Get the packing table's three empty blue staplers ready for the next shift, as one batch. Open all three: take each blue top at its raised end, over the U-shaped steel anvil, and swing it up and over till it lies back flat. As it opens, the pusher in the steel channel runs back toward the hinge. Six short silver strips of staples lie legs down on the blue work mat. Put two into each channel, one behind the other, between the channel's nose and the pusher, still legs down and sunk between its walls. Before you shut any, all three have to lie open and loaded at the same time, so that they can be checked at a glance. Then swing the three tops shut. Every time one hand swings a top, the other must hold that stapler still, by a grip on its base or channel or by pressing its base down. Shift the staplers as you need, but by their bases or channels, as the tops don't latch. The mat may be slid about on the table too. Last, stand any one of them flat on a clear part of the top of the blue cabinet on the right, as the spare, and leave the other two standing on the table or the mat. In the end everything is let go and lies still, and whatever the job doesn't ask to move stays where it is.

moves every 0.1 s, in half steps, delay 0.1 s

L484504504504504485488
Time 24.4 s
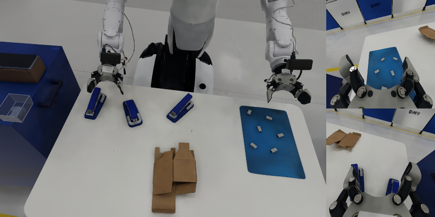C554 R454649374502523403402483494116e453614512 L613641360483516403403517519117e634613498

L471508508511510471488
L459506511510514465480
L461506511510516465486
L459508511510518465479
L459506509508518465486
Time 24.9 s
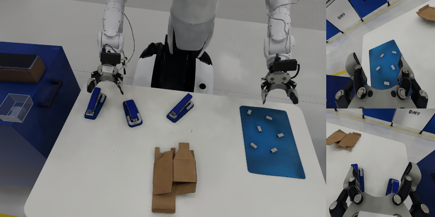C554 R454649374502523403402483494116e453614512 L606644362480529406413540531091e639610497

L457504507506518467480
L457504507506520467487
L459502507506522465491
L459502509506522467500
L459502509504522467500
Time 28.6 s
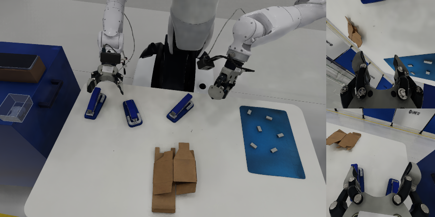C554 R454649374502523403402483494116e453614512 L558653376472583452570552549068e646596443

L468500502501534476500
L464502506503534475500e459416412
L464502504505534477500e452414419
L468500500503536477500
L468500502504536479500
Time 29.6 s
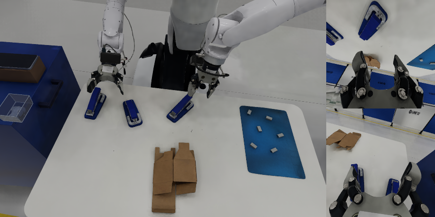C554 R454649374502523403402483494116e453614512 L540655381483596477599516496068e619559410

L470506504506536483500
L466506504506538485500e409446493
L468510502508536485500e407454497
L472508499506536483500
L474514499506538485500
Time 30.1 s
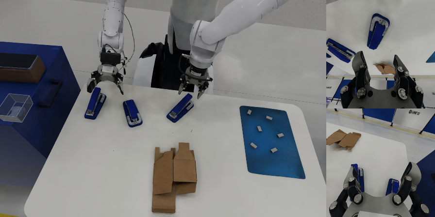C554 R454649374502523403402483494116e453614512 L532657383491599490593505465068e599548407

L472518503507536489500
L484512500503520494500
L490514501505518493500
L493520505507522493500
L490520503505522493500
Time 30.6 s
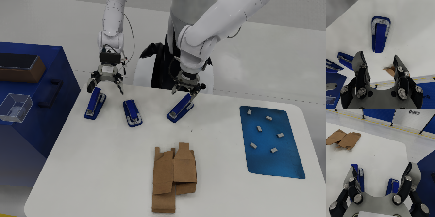C554 R454649374502523403402483494116e453614512 L527660384496600496583501445068e587547408

L494516503503516496500
L496516502502508498500
L498518504502506498500
L499518506502506498500
L498516504502506500500e502524500
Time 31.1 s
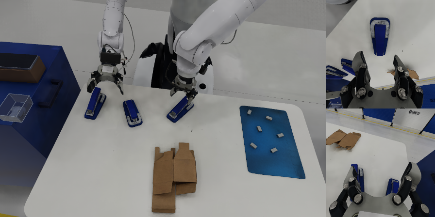C554 R454649374502523403402483494116e453614512 L526664384499600499576500435068e582550410

L498510504e506520499
L497506506
L497502504
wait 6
L497512504
L493522509
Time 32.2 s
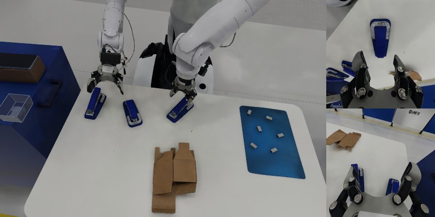C554 R454649374502523403402483494116e453614512 L526666384499600500575500434068e582554410

L495538509
L498546502
L502534500
L500528500
L500526498e500532504
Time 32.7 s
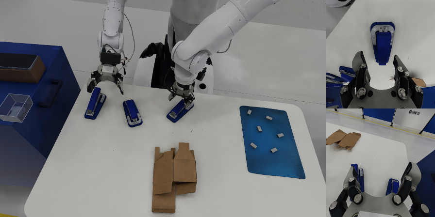C554 R454649374502523403402483494116e453614512 L525674385499600500575501434068e580560411

L500526502e502534504
L498518504
L500514500
L500514498
L500516502
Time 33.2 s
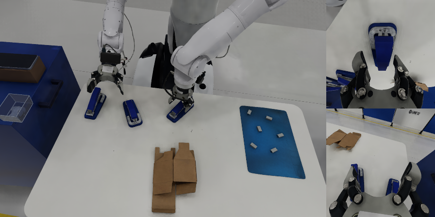C554 R454649374502523403402483494116e453614512 L525679385499600500575500434068e581565411

L500512502
L500512500
L498512498e502522504
L500508500500500498472e504518503
L498504504502498500472
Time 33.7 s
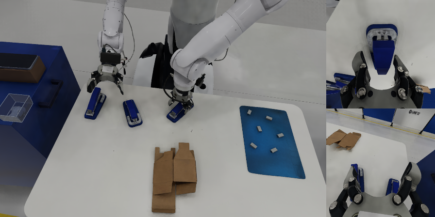C554 R454649374502523403402483494116e453614512 L525682385500600499574500433068e580568412

L498500500500500500482
L498502502500500502489
L498502502500500502489
L498502502500500500489
hold
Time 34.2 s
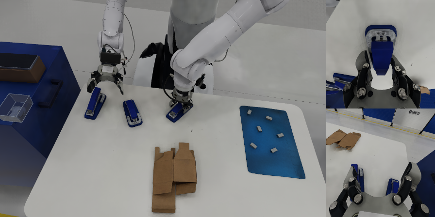C554 R454649374502523403402483494116e453614512 L526682385500600500575500434052e581569412

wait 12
L498488502500496502490
L498476502500490502490
L506470497498478502490
L511472489495466505490
L515478492495462505490
L518482496497462506490
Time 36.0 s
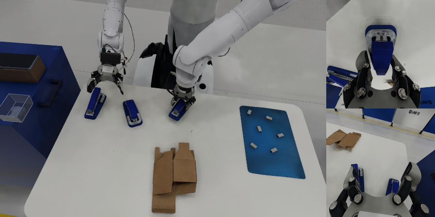C554 R454649374502523403402483494116e453614512 L527678386499600499584500446052e585566411

L518484496497462506490
L521486493499462506490
L520490500499464506490
L522492497499462506490
L520492500501462506490
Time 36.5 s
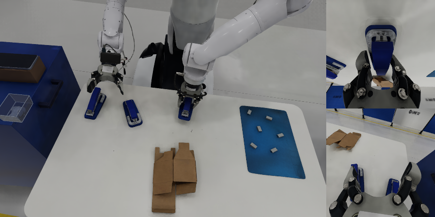C554 R454649374502523403402483494116e453614512 L532675384495600494598504480052e598568409

L520492498501462506490
L520492498499462508490
L520494500501462508490e539512505
L520496500503462508490e528494501
L525494491498462504490
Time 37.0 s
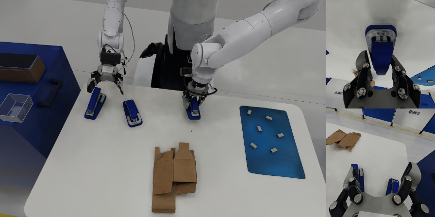C554 R454649374502523403402483494116e453614512 L537674384492599493599509512052e609574411

L529492489498462502490
L524494497502462504490e531506506
L522496495503464506490
L523496493501464506490
L524496495503462506490
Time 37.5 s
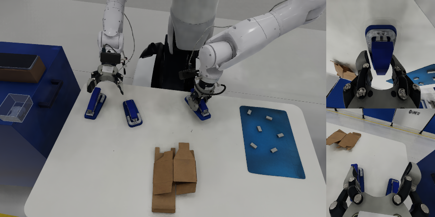C554 R454649374502523403402483494116e453614512 L544673383491599490587512547052e616575413

L522496497503462506490e520488502
L522496495502462504490e513476494
L529496490502464500490
L527496489502462502490
L525496493502462504490
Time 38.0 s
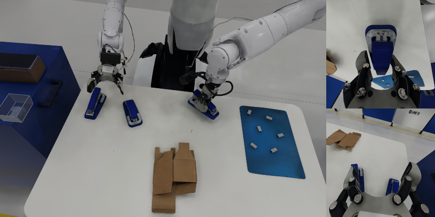C554 R454649374502523403402483494116e453614512 L549673382491599490565513575052e621576414

L524498495504462503490e517494504
L524500495504462503490e514494502
L527498491504464500490
L527498493504462500490
L523500493504462502490
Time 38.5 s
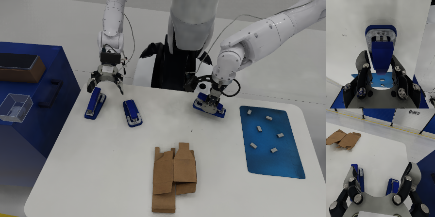C554 R454649374502523403402483494116e453614512 L556673381492599492535511593052e626576415

L524500495506462501490
L524500495506462501490
L525502493504462500490
L525504493504462500490
L523502493506462499490
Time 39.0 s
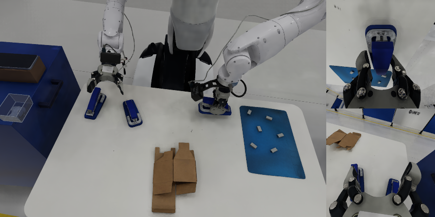C554 R454649374502523403402483494116e453614512 L561674381494600494502506600052e629578418

L523504493506462497490
L523504493504462498490e508520513
L524508495504462498490e508520513
L522510497506462499490
L520512496506462497490
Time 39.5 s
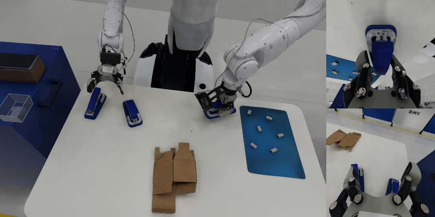C554 R454649374502523403402483494116e453614512 L567676380497600497471502596052e630581420

L517512494503464496490
L508508497502478498490
L500508498502490500490
L500510498502492500490
L500512498500490500490
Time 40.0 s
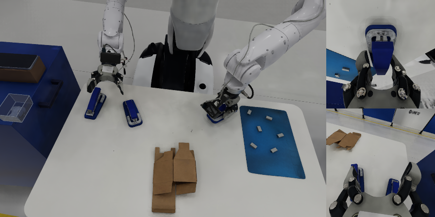C554 R454649374502523403402483494116e453614512 L570679380500600500448500586052e629584421

L498508498500494500490
L496508498
L496510497
L498508498500500500517
L500502498500500500517
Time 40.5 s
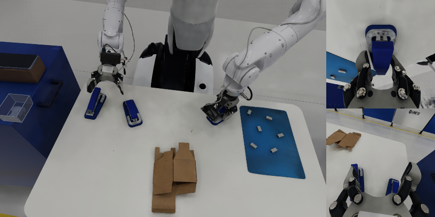C554 R454649374502523403402483494116e453614512 L570682380500600500445500584053e628585421

L500502500500500500513
hold
hold
hold
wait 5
R489506507516502496488 L500488498
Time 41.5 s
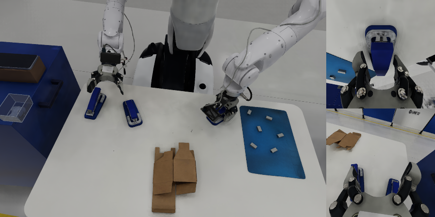C554 R454649374502523403402483494116e453613512 L570682380500600500445500583067e628585421

R479514513529504492488 L500476498
R472508515533504492480 L502462498
R472508515535506492487 L502454498
R470504516535506492480 L500454496
R469502514533508492486 L500458496
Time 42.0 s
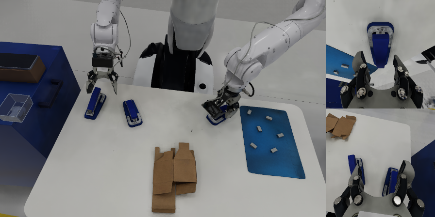C554 R449654379501550413400492495092e449612511 L570675380501600501445500584067e630583420

R467500512534508494480 L502466498
R471502511533508492487 L502474498
R469500510534510494490 L502484498e505476491
R469502512534510496500 L502492498e503476490
R469506510534510496500 L505498495
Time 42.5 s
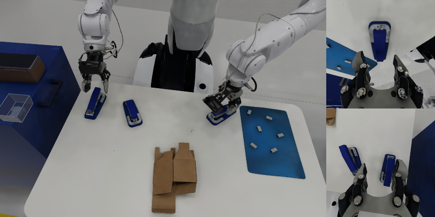C554 R442656384499575434400500501069e444611504 L569669380500600501445499584067e632579419

R469510512534512496500
R473514509534512496500
R477516509534512496500
R484508502520506498500 Le501484494
R490508499516506498500e472480467 Le501482494
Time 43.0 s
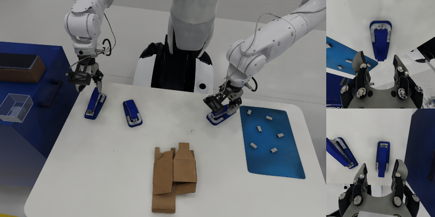C554 R435660387497591459401502512068e439610492 L570669380500600501445500584067e632577419

R493516505522508499500e467476464 L504498498
R490516503522506501500
R496510498514504500500
R496510498506502499500
R498514500504502500500e477478491
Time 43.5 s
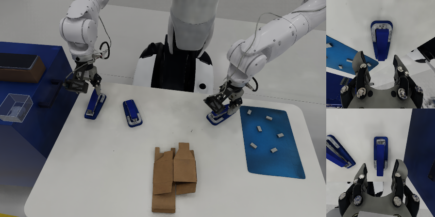C554 R434663388496596473401501517068e434607484 L570669379501600500445500584067e632576418

R500518502e473474491
R494514503506500503500 Le499484494
R498508500 Le499486494
hold
hold
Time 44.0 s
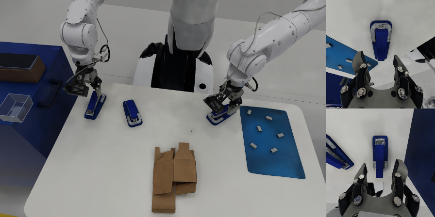C554 R434666388496597477402500518068e431604482 L570669379500600500445500584067e631574417

hold
hold
hold
hold
hold
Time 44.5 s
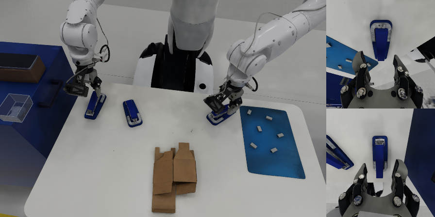C554 R433666388496597477402500518068e431604482 L570669380501600501445500584067e631574417

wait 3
R502510502
R504522503500502500500
R504540503
R503548506e498498500
R501536506e490492501
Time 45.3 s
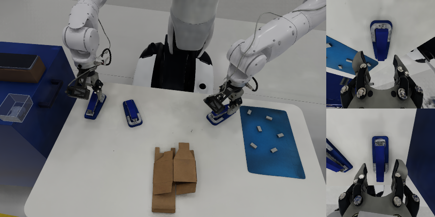C554 R434671388496597476402500519068e433605482 L570669379500600500445500584067e631574417

R497526504
R496524498
R500526500
R500518500
R500512500
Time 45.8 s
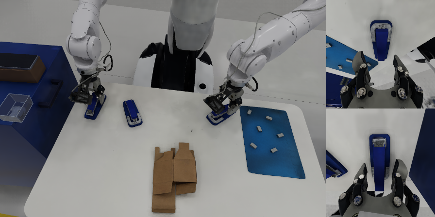C554 R434678389496597477402500519068e433605481 L570669379500600500445500584067e631574417

R500512498
R502516500
R502512500e494494499
R500510500e494494499
R496510500
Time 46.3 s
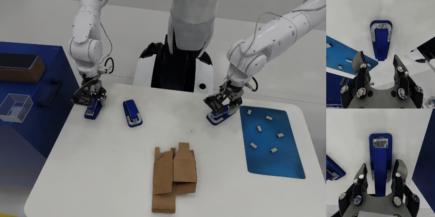C554 R435681389496597477402500519068e433605481 L570669379500600500445500584067e631574417

R496506500498500500472
R500502500498500500472
R500500500500500500481
R500500500500500500486
R500500500500500500486
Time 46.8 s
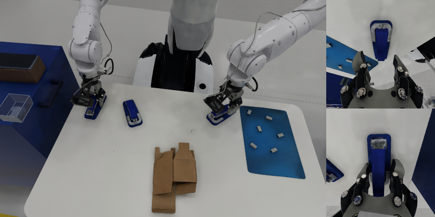C554 R434682389495597476402500519055e432605481 L570669379500600500445500584067e631574417

R500500500500500500486
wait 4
R502484500500494500490
R502466500502490500490
R506450497502476500490
R509442495500464500490
R519446494500462502490
R530454496500462502490
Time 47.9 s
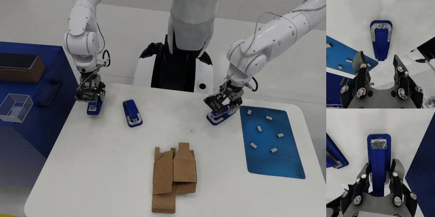C554 R436674389500598478400500500055e429601481 L570669379500600500445500584067e631574417

R544464497498460500490e477470491
R546470499498460502490e476470489
R548476500500460502490
R554480500500460502490
R554484500498460502490
